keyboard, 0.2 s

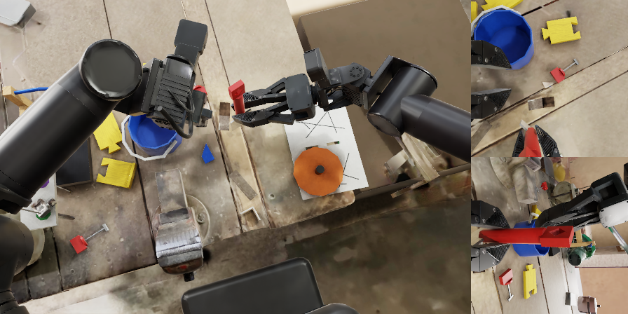R 7 793 303, -94 33 -11, -8 12 99, 21. L -96 768 280, -1 98 18, 97 5 -22, 31. Camera 890, 0 97 25, 100 0 0

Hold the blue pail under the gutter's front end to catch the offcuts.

R> x21 L> a7 f5 k2 q1 x1
